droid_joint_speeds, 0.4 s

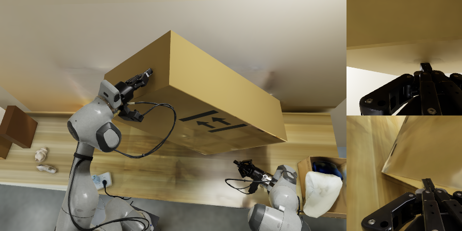R joints 10 21 -16 -136 97 99 -25, 519 -121 154, 27 94 -19, 64 -3 77, 0. L joints -17 -37 15 -104 -22 144 -11, 490 322 884, 94 -31 -16, 13 74 -65, 0. Camera 22 -5 1626, 40 21 -89, 37 -93 -6

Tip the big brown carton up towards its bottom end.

[0.00, -0.09, -0.02, -0.10, -0.01, 0.02, -0.07, 0.99, -0.02, 0.02, 0.00, 0.03, 0.00, -0.01, 0.03, 1.00]
